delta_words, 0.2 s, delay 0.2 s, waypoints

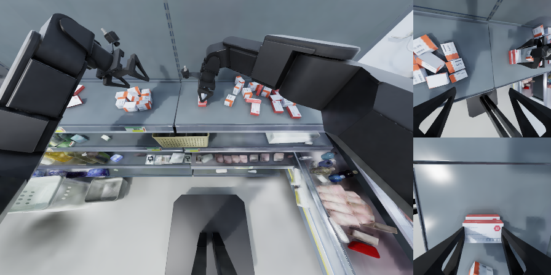R -19 371 451, -26 96 -1, -1 1 100, 62. L -256 258 389, 38 87 32, 92 -36 -13, 99. Base. Camera 409, 0 86 51, 100 0 0

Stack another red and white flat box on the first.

R left 1 down 4 close 4 L right 0 tipaway 0 B500500500
